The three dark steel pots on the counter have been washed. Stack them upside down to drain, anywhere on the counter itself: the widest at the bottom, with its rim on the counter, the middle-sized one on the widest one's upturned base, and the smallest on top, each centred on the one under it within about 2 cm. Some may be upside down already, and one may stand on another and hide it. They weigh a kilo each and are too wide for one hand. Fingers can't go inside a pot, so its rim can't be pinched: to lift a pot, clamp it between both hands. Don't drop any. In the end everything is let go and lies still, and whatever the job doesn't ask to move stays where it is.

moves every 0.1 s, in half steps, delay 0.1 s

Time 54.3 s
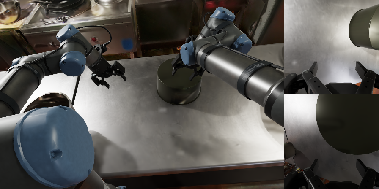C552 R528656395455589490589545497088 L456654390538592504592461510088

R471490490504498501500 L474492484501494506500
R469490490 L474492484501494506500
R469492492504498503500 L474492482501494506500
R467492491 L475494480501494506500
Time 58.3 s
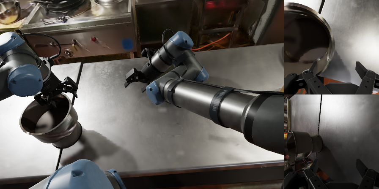C552 R472652379432573497572567519088 L407641357509599508591489541088

R467498491505496509500 L474496484500494502500
R469498492505496509500 L474496484
R467498491507496509500 L472496484502496500500
R467498491507498509500 L472496484
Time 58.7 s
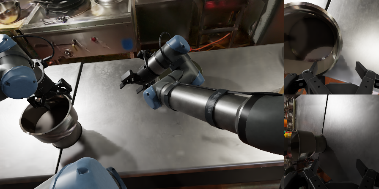C552 R467652378428570498568570523088 L402640354507599508590490543088

R465498491507498509500 L472498484502496498500
R465498491507498509500 L474498484502496498500
R465498491507496509500 L472498482502494498500
R467498491507496509500 L474496484
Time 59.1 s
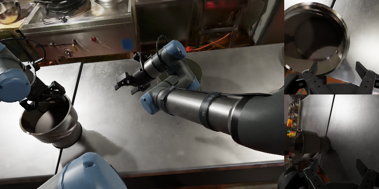C552 R461652377425566500563573527088 L397640351508599510588488545088

R471498492505496509500 L476498484502496498500
R480500495503498507500 L485498492
R481498493503498505500 L485498492
R480498495505498505500 L485500492502498498500
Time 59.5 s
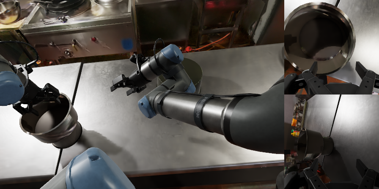C552 R456652376422562501559575530088 L393639349508599511587487547088

R477498495505498507500 L481500491
R480500495505498507500 L485500492504498499500
R481498493503498505500 L487500494504500499500
R482498495503498505500 L487500494
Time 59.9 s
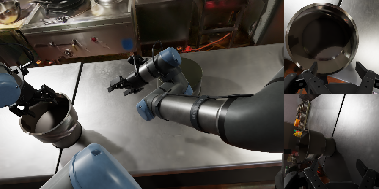C552 R453652375420559502557576533088 L390639347509599513587486548088

R484498498 L489500494504498499500
R486496498503500505500 L489500494
R486496496 L491500495
R488496498503500505500 L490500497502500498500
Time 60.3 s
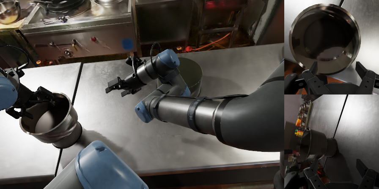C552 R450652375418558502555576535088 L388639346509598515586484548088

R490500497 L492500497
R490496499504498503500 L494500497
R490498497 L496500497
R492498499504498503500 L494500497502498498500
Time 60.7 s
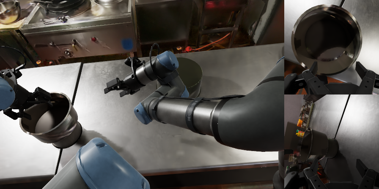C552 R449652374418557503554576536088 L387639345510598516586483548088

R492498499 L494500497
R492498499 L494500499
R492498497 L496500499
R492496497502500502500 L496500499
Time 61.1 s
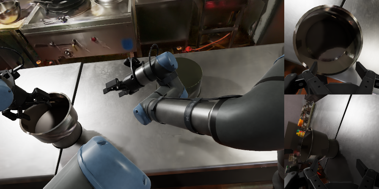C552 R448652374417556503553576537088 L386639345510598517586482548088

R492496499 L496500497
R492496499501500504500 L494500497
R494498499 L494500497502500498500
R492496497502500502500 L494500499
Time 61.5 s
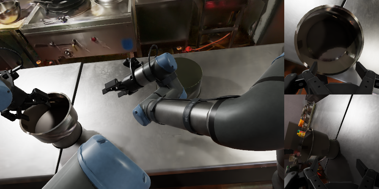C552 R447652374416555503552577537088 L385639344510598517586482548088

R492498497502498502500 L496500499
R492498497 L496500499
R496498499
R498494500
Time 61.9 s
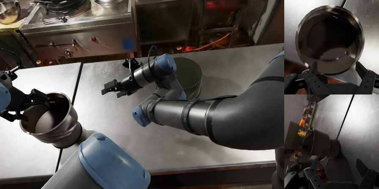C552 R446652373416554503551577538088 L385639344511598518586481548088

R498496500
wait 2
R488498498505500505500 L490500497504498499500
R476498497509500507500 L481500491508496497500
R466500495511500508500 L474502486513496496500
